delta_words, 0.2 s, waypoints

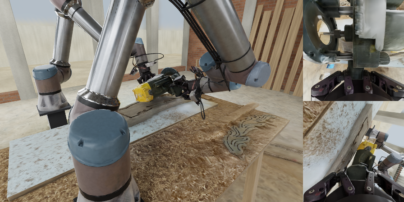R 120 252 815, -67 33 67, -54 -83 -13, 62. L -13 302 1003, 26 96 -12, -74 12 -66, 38. Camera 399, 0 36 93, 100 1 0

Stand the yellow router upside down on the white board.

R right 1 up 7 away 3 tipaway 1 tipright 1 close 41 L right 5 up 10 near 2 tipright 1 close 38
